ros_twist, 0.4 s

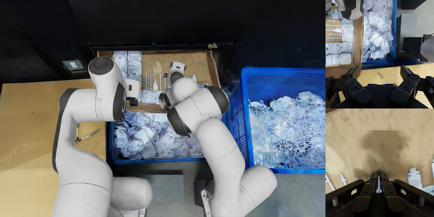R 671 -7 374, 49 1 -87, -22 -97 -13, 4. L 327 220 756, -1 -1 -100, -100 -1 1, 85. Camera 3 51 1622, 35 1 -94, 0 -100 -1

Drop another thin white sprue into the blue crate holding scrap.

right_twist: {linear: {x: -0.015, y: 0.000, z: 0.026}, angular: {x: 0.00, y: 0.00, z: 0.00}}
right_gripper: {position: 0.000}
left_twist: {linear: {x: 0.000, y: 0.000, z: 0.000}, angular: {x: 0.00, y: 0.00, z: 0.00}}
left_gripper: {position: 0.085}
